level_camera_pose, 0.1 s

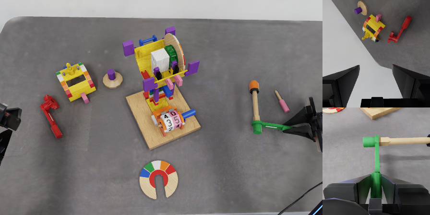R 391 648 316, -74 66 9, 14 3 99, 18. L -310 473 236, 1 59 81, -54 69 -49, 57. Camera 700, 2 86 51, 100 -2 0
R598662329426566509514503599018 L422618309501559581446569451057

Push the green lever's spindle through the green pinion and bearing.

R597661329425566508515504599000 L422618309501559581447569451058
